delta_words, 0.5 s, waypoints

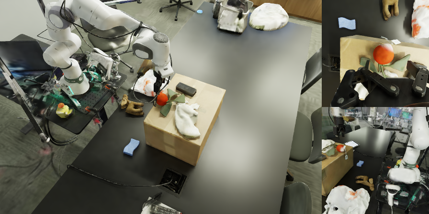R -1 942 874, -1 100 2, 33 -2 94, 88. Camera 1341, 0 79 62, 100 0 0

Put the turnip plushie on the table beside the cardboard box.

R right 8 down 94 near 2 tipnear 1 cw 1
